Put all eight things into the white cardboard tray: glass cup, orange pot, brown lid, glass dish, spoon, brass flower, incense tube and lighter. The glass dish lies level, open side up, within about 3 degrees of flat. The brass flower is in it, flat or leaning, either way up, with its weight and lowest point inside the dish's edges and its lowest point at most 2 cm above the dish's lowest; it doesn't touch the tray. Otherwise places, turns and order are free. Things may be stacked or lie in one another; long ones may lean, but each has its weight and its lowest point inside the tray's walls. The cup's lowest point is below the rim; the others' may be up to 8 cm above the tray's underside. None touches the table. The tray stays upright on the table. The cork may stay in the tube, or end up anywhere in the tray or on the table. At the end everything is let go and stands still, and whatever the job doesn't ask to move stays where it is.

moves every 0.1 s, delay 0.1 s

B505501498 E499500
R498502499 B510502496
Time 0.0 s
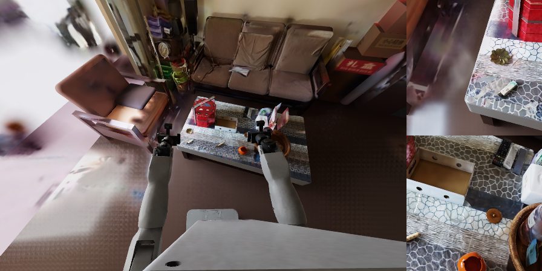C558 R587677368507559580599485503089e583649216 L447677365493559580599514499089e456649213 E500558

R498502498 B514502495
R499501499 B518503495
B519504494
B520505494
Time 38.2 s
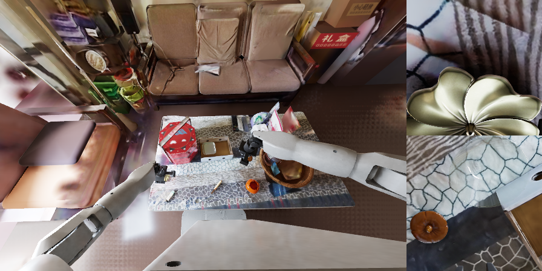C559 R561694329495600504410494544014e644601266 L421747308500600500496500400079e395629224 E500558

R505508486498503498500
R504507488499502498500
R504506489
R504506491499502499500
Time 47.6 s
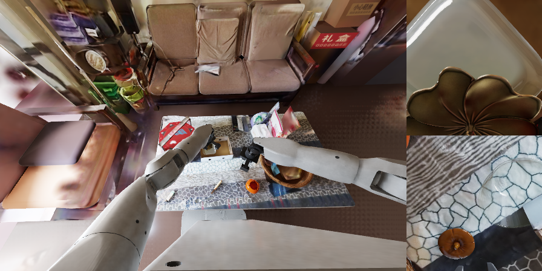C559 R564698322500600501413499549014e645602263 L505733365499600499438499422079e462627280 E500558

L507516502
L503514501
L501511500
L501509500
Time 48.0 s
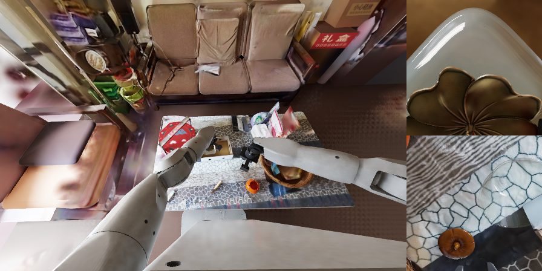C559 R564698322500600501413499549014e645602263 L507739365500600499437499422079e473625281 E500558

L501508501
L503508501
L504507501
L504506500
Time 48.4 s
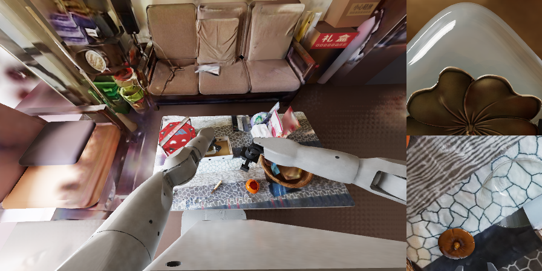C559 R564698322500600501413499549014e646602263 L506742365500600499438499422079e480623282 E500558

L505507501
L504506501e513501501
R500502500 L502506500500501500514e506503500
R500502500 L501506497500500500507
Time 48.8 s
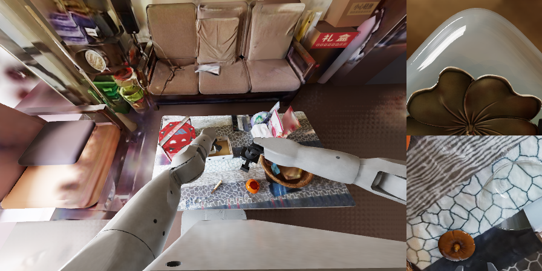C559 R564698321500600501413499549014e646602262 L508741367500600501437500423081e486620283 E500558

L500505496
L503504497
L501505497
L497505497
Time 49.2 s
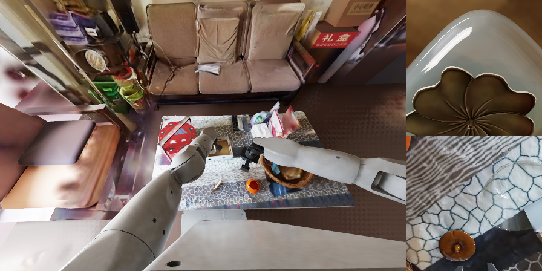C559 R564697321500600501413499549014e646601262 L509741367500600501436500423086e486620283 E500558

L497503499
L498503500e501500501
L499502500e503499501
L503502498
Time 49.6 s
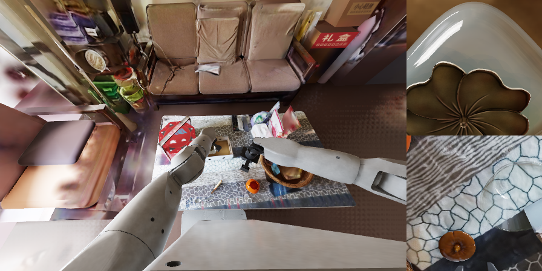C559 R564697321500600501413499548014e646601262 L506741367499600500437500422086e486620283 E500558

L504502498
L499502501e504497502
L495502502e505495504
L501502499
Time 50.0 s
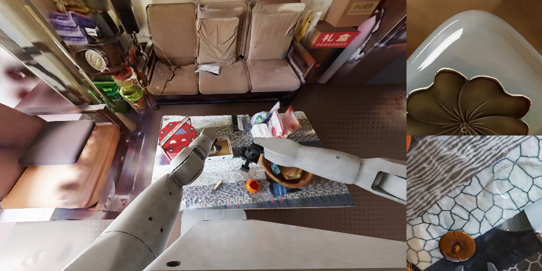C559 R564697321500600501413499549014e646601262 L506742366499600500437500422086e486620283 E500558

L505501499
L502501500e501499502
L497502501e502497504
L497501502
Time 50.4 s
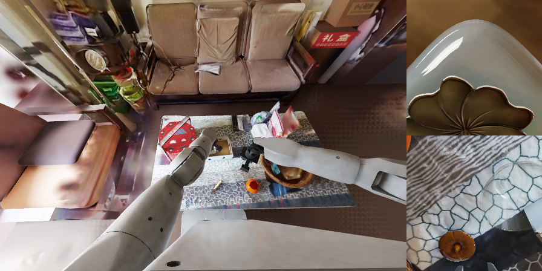C559 R564697321500600501413499549014e646601262 L507743364499600500437499422086e487620283 E500558

L500497505
L503498504e497501501
L502501501e497502500
L498502500
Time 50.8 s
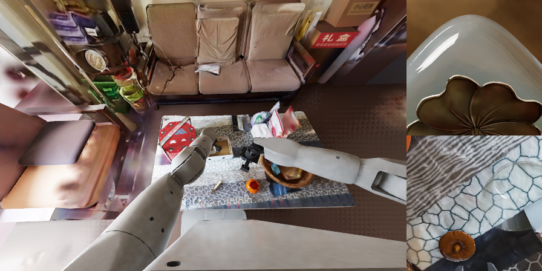C559 R564697321500600501413499549014e646601262 L509742365500600500437500423086e487619283 E500558

L495501502
L496501502
L499502500
L499503499
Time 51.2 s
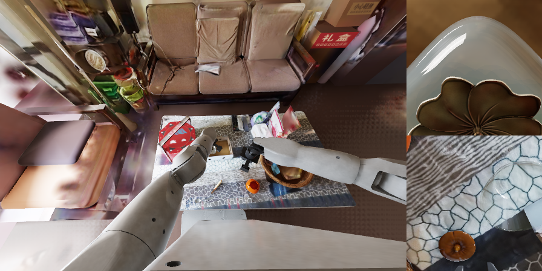C559 R564697321500600501413499549014e646601262 L508742366500600500437500423086e488619283 E500558

L499502499
hold
hold
hold
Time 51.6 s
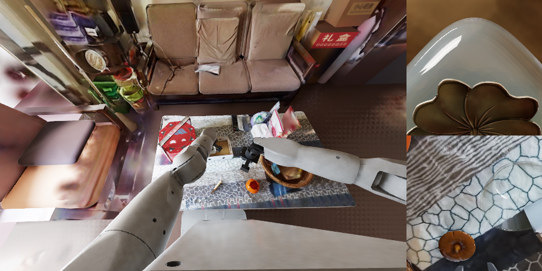C559 R564697321500600501413499549014e645602263 L508742366499600500437500423086e488619283 E500558

R489507492500502500500 L500496500
R478513484500504500500 L500491500
R471513479499503500500 L500487500
R468513475498502501508 L500478500
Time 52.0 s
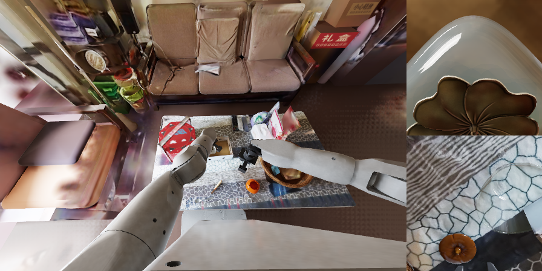C559 R560700319501600502415500553014e643604263 L508742366499600500437500423086e489618284 E500558

R469511479499503501508 L500470500
R473511482500503500505 L504464499e416540478
R475512482500503500505 L512452499e382559468
R472512481500503500505 L503446494e365566463
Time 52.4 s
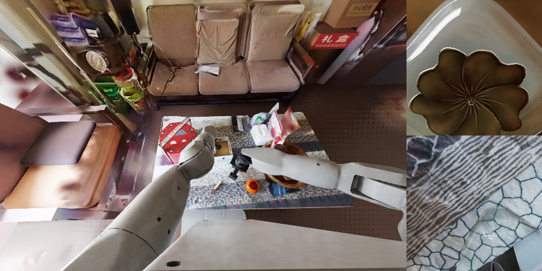C559 R547709312500600501417499556022e636614266 L512737371501600502436502423086e490617286 E500558

R473513479499503500500 L478443481e365561462
R472514479499502500505 L469434475e369553461
R483508487 L478436476e390541466
R482508487500502500500 L482428474e400532467
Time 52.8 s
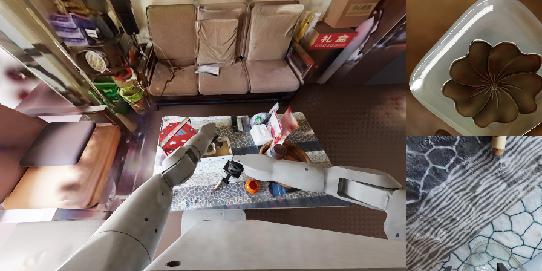C559 R538714305500600501419499558026e631619266 L507734371499600500438499422086e474626282 E500558

R480510485500503500500 L483424472e409525470
R476514483500503500505 L477426468e415519470
R470515479499503501505e479520492 L471431466e421514471
R470515478499503501500e478521491 L467437467e428509474
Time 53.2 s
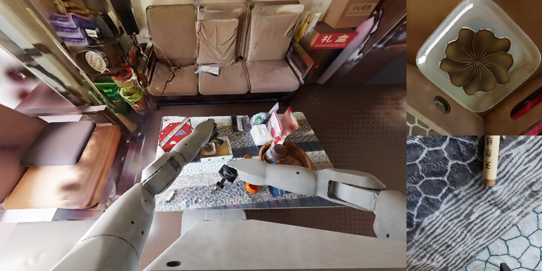C559 R530720299501600502422499562031e624625264 L505715366500600500437500422086e452632275 E500558

R474518478499503500505 L465449465e434506474
R476519481500503500500 L465461466e441503475
R477520484500503500500 L466473468e450500478
R485511490 L468487470
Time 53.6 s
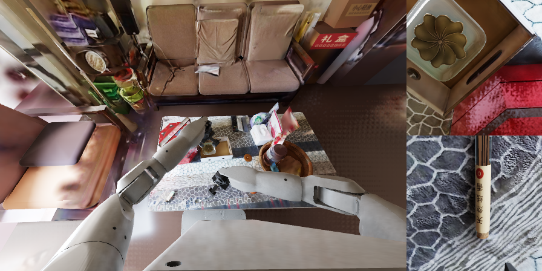C559 R522727293501600501425500566034e618631261 L496700356500600501437501422086e434634267 E500558

R493503494 L469494472
L470496471
R502499501 L470499470
R501499501 L469501471e462491481
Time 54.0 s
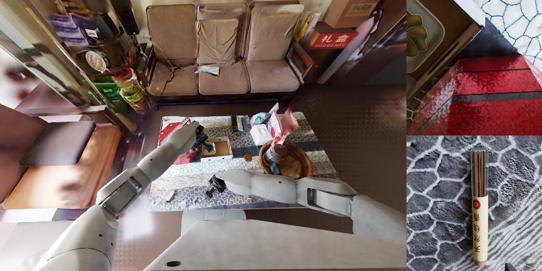C559 R519729289501600500425501566035e614633260 L485697345500600501437500422086e420633258 E500558

R501499501 L470502470e461488481
R501498501 L467502472
R501498501 L469501474
L473503473
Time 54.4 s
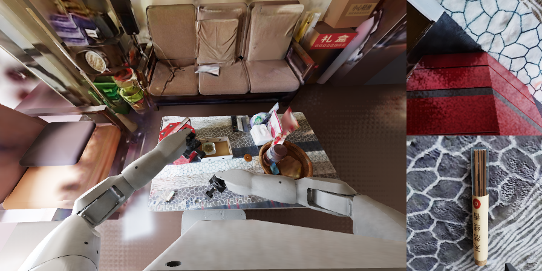C559 R519729289501600500425501566035e614633260 L475697334499600501437500422086e407630251 E500558

L481503480
R499498500 L485505485
R499498500 L488504488
R499498500 L490504488e487492493
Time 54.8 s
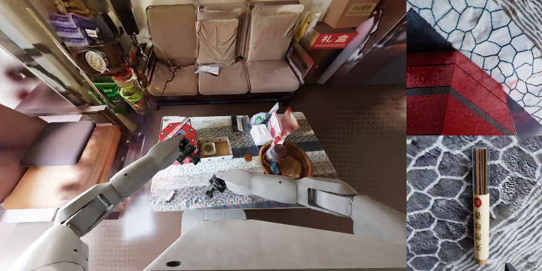C559 R519729289501600500425501566035e615633260 L468699327499600500437500422086e400628244 E500558

R500498500 L489505488e487492494
L489504492
L493501495
L495501494
